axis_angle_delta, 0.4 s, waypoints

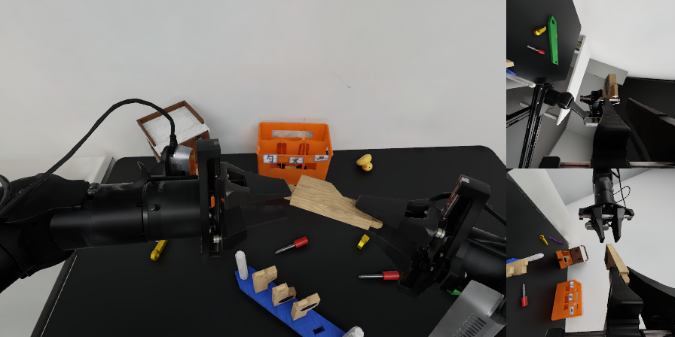R 177 -71 375, 55 84 -5, 29 -13 95, 13. L 188 22 386, 17 -97 -17, 30 -11 95, 28. Camera 27 36 628, 65 3 -76, -1 -100 -4

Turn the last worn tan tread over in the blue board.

right position: 4.1 -0.3 -3.8; rotation: -0.48 0.62 -0.62 15.3; gripper: 0.7
left position: -0.7 1.1 0.0; rotation: 0.62 -0.53 -0.58 1.7; gripper: 2.8
